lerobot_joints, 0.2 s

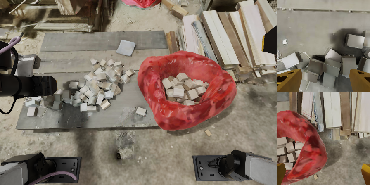R joints -12 77 99 -84 -6 -11, 276 -352 308, 49 1 -87, 1 -100 -1, 94. L joints 5 67 46 -43 -1 1, 272 337 108, 43 6 -90, 8 -100 -2, 59. Camera 52 0 548, 40 -1 -91, -1 -100 1
{"right_j1.pos": -12.3, "right_j2.pos": 76.6, "right_j3.pos": 98.6, "right_j4.pos": -83.6, "right_j5.pos": -6.3, "right_j6.pos": -10.8, "right_grip.pos": 100, "left_j1.pos": 4.6, "left_j2.pos": 67.4, "left_j3.pos": 46.2, "left_j4.pos": -43.2, "left_j5.pos": -0.7, "left_j6.pos": 0.6, "left_grip.pos": 63}

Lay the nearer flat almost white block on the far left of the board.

{"right_j1.pos": -12.3, "right_j2.pos": 76.6, "right_j3.pos": 98.6, "right_j4.pos": -83.6, "right_j5.pos": -6.3, "right_j6.pos": -10.8, "right_grip.pos": 100, "left_j1.pos": 14.4, "left_j2.pos": 60.1, "left_j3.pos": 42.6, "left_j4.pos": -45.0, "left_j5.pos": 5.4, "left_j6.pos": 10.7, "left_grip.pos": 62}
